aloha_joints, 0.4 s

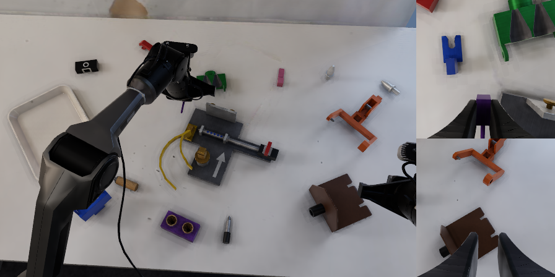R joints -10 49 -46 -1 55 1, 225 -317 247, 60 -8 -80, -12 -99 1, 17. L joints -27 132 -113 3 59 -20, 489 89 75, 26 -5 -96, -11 -99 2, 11. Camera -1 -14 873, 43 4 -90, 6 -100 -2
[-0.470, 2.311, -1.979, 0.053, 1.033, -0.351, 0.11, -0.180, 0.856, -0.799, -0.016, 0.961, 0.012, 0.17]

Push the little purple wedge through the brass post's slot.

[-0.532, 2.381, -2.060, 0.071, 1.058, -0.399, 0.00, -0.180, 0.856, -0.799, -0.016, 0.961, 0.012, 0.16]
